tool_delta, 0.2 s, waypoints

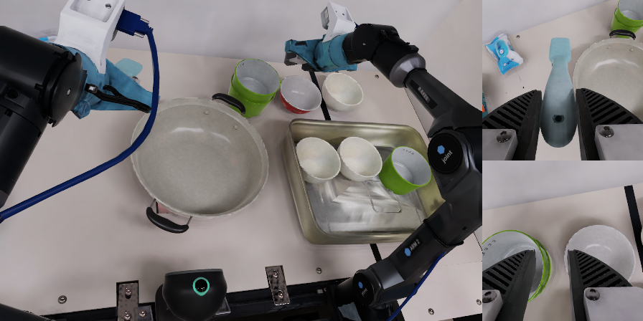R 316 578 670, -17 81 56, 99 14 10, 30. L -55 433 377, 13 72 68, 98 0 -20, 30. Camera 734, 25 80 54, 95 -30 0

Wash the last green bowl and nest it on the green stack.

R479586486482500525501 L500500500500500500470
